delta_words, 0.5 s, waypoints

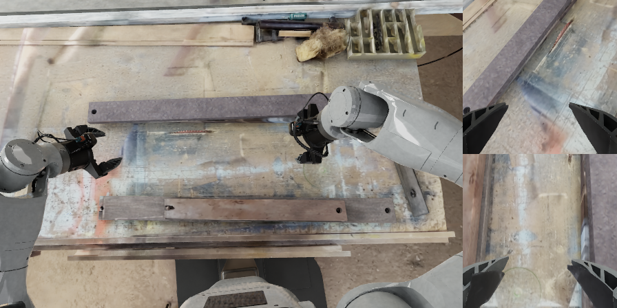R 162 775 219, -30 96 0, 0 0 100, 79. L -365 790 215, 34 85 39, 57 14 -81, 79. Camera 911, -3 97 24, 100 3 0

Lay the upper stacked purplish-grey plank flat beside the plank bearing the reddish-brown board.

R right 103 down 66 away 143 ccw 1 tipright 6 close 1 L right 59 down 54 away 135 tipnear 12 cw 29 tipleft 16
